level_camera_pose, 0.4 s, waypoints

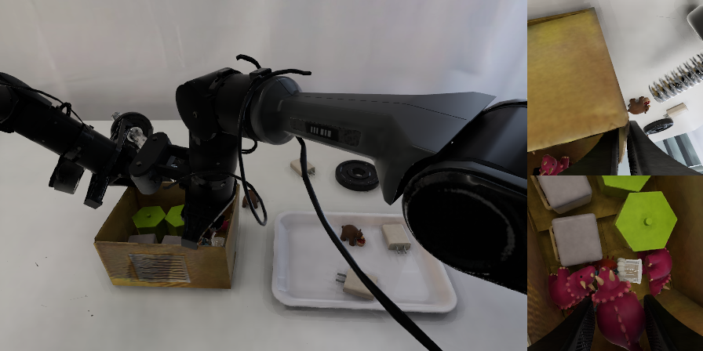R -86 365 379, -17 96 24, 23 -20 95, 36. L -198 362 467, 66 73 17, 6 -27 96, 6. Camera 457, -1 60 80, 100 1 0
R478591345483596524523480595036 L450590367566573517506473596006

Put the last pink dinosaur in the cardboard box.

R478596345483595524522480595050 L450591367566573517506473596001
